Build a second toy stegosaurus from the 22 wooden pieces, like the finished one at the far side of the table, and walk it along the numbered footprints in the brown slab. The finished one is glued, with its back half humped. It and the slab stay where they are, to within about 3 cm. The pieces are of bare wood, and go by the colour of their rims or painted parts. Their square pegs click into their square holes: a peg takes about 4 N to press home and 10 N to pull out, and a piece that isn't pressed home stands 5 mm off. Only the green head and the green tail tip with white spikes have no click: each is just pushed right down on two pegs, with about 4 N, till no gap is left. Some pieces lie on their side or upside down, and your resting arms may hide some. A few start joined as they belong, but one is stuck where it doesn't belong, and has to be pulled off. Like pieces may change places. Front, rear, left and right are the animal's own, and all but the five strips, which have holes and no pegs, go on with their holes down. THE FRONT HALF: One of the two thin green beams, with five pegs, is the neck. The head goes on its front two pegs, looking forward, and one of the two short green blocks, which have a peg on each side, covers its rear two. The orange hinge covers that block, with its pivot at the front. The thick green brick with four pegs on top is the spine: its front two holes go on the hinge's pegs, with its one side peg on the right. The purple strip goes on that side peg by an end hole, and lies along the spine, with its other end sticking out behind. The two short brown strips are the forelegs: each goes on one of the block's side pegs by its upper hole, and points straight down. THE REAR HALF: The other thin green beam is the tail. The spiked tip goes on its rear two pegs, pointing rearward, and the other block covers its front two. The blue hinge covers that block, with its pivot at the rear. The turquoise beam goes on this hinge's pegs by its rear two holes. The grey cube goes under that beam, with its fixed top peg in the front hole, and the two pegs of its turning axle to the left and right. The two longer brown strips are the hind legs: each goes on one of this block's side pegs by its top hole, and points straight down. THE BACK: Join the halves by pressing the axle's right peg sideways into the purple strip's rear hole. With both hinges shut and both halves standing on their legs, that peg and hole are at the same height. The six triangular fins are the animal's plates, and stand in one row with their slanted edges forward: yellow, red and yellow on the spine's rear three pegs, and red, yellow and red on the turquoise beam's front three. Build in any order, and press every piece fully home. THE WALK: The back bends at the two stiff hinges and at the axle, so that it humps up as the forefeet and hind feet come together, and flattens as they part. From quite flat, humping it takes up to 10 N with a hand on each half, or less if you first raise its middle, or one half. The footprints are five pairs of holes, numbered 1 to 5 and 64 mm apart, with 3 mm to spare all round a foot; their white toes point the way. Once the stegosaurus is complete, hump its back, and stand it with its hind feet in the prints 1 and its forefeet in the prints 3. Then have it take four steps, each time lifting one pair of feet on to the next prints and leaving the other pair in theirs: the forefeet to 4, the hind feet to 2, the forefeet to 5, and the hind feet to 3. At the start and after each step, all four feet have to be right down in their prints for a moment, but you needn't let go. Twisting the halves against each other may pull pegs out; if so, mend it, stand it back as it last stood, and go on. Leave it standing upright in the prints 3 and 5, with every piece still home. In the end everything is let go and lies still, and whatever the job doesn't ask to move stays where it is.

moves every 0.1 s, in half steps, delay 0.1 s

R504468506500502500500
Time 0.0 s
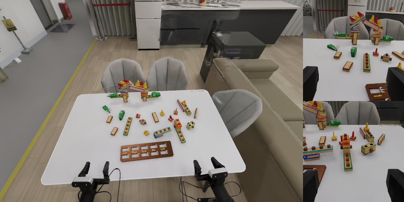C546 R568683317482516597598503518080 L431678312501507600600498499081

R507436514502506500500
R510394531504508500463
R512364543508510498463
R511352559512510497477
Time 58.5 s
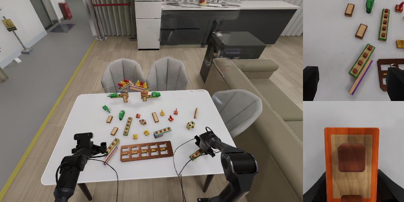C546 R585720348521597514554501416054 L424669332493573568600502508080

R492484498500500500506 L506468546500506500500
R490478497 L510466571500508500483
R488470501 L512472581500510500483
R484464505506498502500 L514482583498510500491
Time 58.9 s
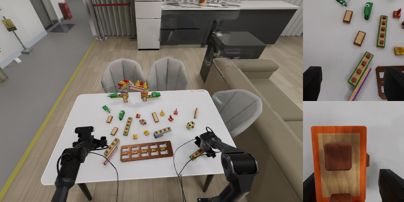C546 R586719345522597511553498415060 L425666341495574567600501506065

R482460509506496502500 L516486585502512500500
R482458509506496502500 L518488589504514498500
R482460507506496502500 L518488587506512498500
R484460507506498502500 L518490587506512498500
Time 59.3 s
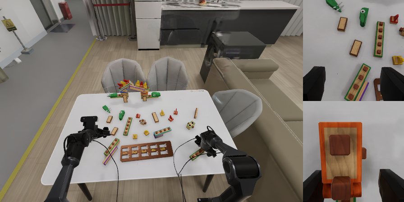C546 R585714345522597511553498415060 L426667355500575566600500500064

R484460507506498502500 L516492587508510500500
R482460507506498500500 L518492585508512500500
R482460507506496500500 L520494585508510500500
R482460505506498502500 L520494583510510499500
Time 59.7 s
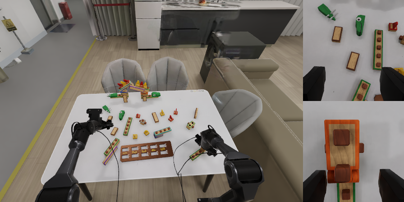C546 R584710344522597511553498415060 L427671370503576565600500496064

R484462505506498502500 L520494579510510499500
R484456507508492502500 L520496579512510499500
R482450509510486503500 L520496577512510499500
R482448509512482503500 L520494575512510499500
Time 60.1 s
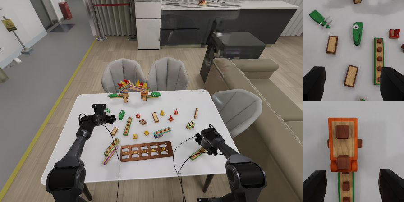C546 R583705344521597513555499416060 L429678383506576565600499492064

R482448509514476503500 L520496573512510499500
R481448511516470503500 L520496573514508499500
R481450513516468503500 L521494569514508499500
R483452511518468501500 L523494567514508501500
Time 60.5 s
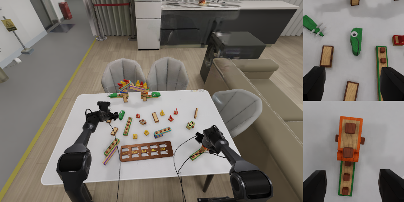C546 R581698344518596519565503424060 L430688396508576564599499489064

R486454509518470501500 L521494567514508501500
R488456509518470501500 L521492565516508499500
R488458509518470501500 L521492563516508499500
R486456509520468499500 L521492561516508499500
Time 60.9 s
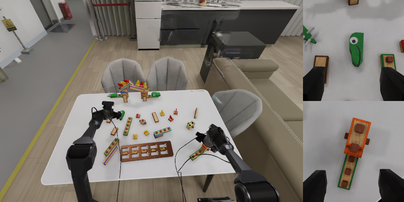C546 R581692343515595527576507436060 L431699406510576564599499485064

R485458511520470499500 L521480553516506499500
R483452511524466497500 L521478551518506499500
R483446511526462495500 L521476551518506499500
R483442511530460494500 L520472547518504499500
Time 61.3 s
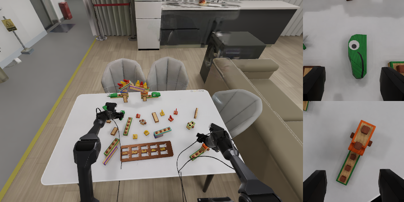C546 R580686341511593536587509451060 L432711413512576564599499484064

R483440511530458492500 L518466541518504499500
R483438511533460490500 L518454535518504499500
R481438511533460490500 L518444533518504499500
R483452515526472493500 L517428527518504499500
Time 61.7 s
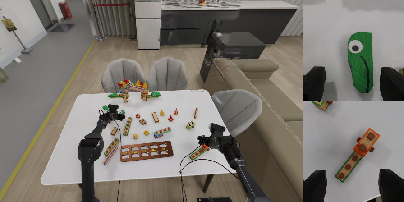C546 R579678339507588548596508472060 L433720417512576564598499482064

R485456517526476493500 L517416521516502499500
R485456517526478493500 L515408517518502499500
R485458517526478495500 L515406515516502499500
R485458519526480495500 L513406513516502499500
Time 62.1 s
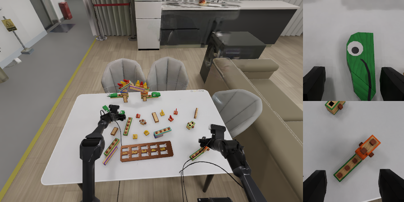C546 R578674338505584554599504485060 L433721418512576564598499482064

R485462521524482495500 L513408513516502499500
R487464521524484497500 L511416511514502499500
R487466521524484497500 L510432506512502499500
R485466521524484497500 L506458502506500498500
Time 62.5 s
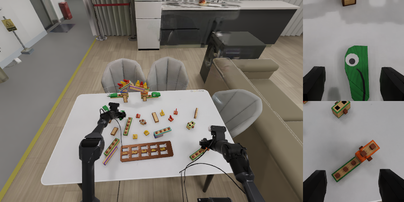C546 R578671336503581558600501494060 L435712420513572569598501482064

R485474523524486497500 L502484498
R487482523522490497500 L502502498
R489484525520494501500 L500506498
R489480527518496503500 L500504498
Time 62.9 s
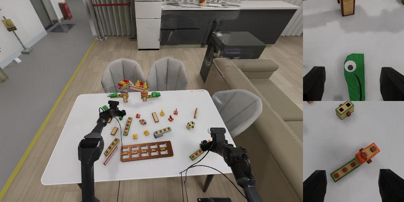C546 R577672335502579561600498499060 L435709420513571569598500481064

R488476529518496503500
R488476529518496505500
R488476529518498505500
R488476529516498505500
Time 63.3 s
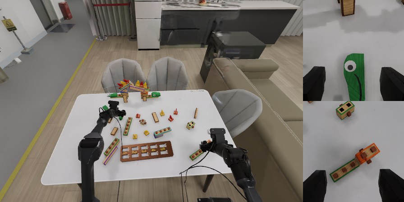C546 R577671336502578562600498500060 L435709420513571569598500482064

R491478526514498505500
R491484520510498503500
R495488514508500502500
R498492508
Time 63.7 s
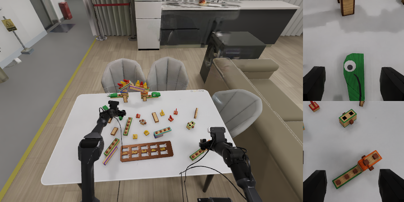C546 R576669338500575567600499501060 L435709420513571569598500482064

R500496506
hold
hold
hold
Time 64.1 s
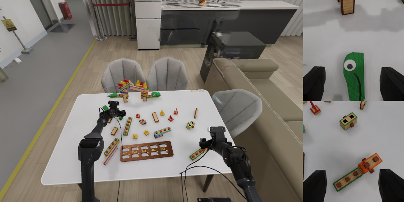C546 R576669339500574567600500501060 L435710420513571569598500482064

hold
hold
L496514496
L495528490
L498532498
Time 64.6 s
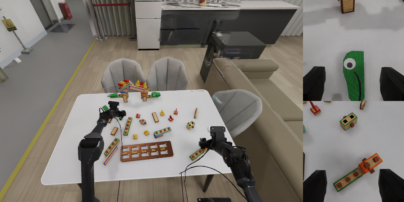C546 R576669339500574567600500501060 L435712419513572568598499482064

L501526512504502502500
L501524522
L503526524
L503518520
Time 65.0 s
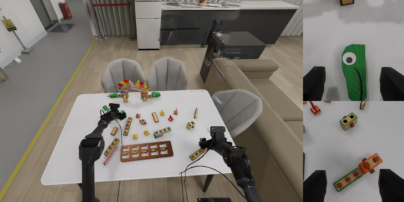C546 R576669339500574567600500501060 L435717420513572568598500481064

L503512520
L501508520
L501508520
L501506518
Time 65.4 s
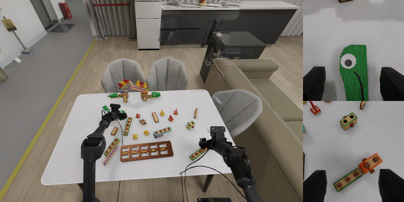C546 R576669339500574567600500501060 L436720422513572568598500481064

L501506518
L501506518
L501506516
L499502510
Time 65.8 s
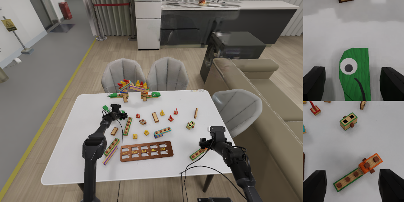C546 R576669339500574567600500501060 L436722424513571569598500481064

L500498506
L500496506
L500494506
L500494506
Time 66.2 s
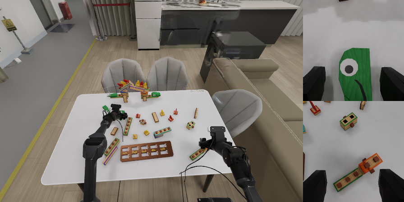C546 R576669339500574567600500501060 L436723424513571569598500481064

L500496502
hold
hold
hold
L500500500500500500460
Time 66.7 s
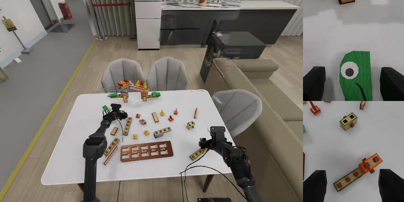C546 R576669339500574567600500501060 L436722425513571569598500481064

L500502500500500500460
R488498501496504510500 L500490500500500500460
R476496503491506520500 L500480500500500500468
R462506504486512531500 L502452496502502504468
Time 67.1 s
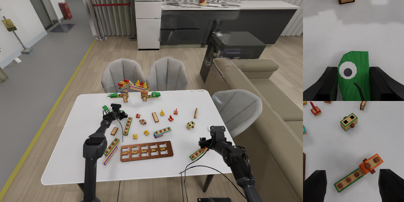C546 R575668340498574567600503499060 L436722425513571569598500481034

R454518500480514537500 L506424492503506510468
R466520496485510529500 L506428494506504508490
R464520494483510529500 L511422487509510516490
R460522496480512531500 L515422479513514525490
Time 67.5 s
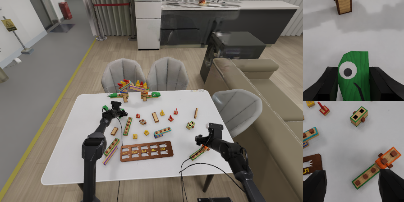C546 R569670341490578562598519492060 L437712424512570570597506478034

R466520494483512527500 L511440479509512522490
R460522492481512529500 L515438479515516527490
R454524492478514533500 L515438477516518531490
R446528489472516537500 L519436471520522537490
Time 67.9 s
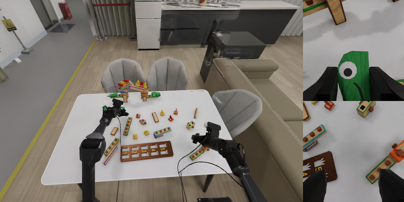C546 R563673342483581556593532482060 L440703419509569571593520469034

R443528487470518541500 L524432469522524539490
R443526485468518538500 L528434467524524537490
R441524483468518538500 L530438467524526535490
R441522481466518538500 L534446464524528535490
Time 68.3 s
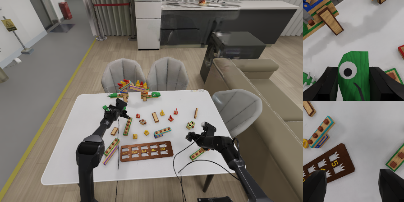C546 R555677342472584546582546466060 L444693413506564577582541459034

R441522479466518538500 L536450462526530535490
R439520477464518536500 L540456458526532533490
R437518475464518536500 L544458458526532531490
R437514473462518536500 L548464454525534529490
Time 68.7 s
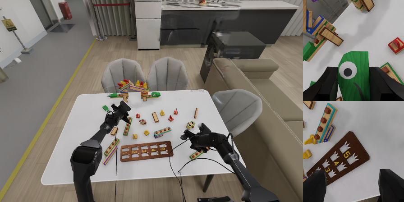C546 R547681341462585537567553448060 L450686405509557582566558452034

R439512473460518536500 L551468450525536529490
R437512469458516534500 L555476445523538527490
R438510465458516534500 L557482443523538525490
R436508463456516534500 L561488439523540523490
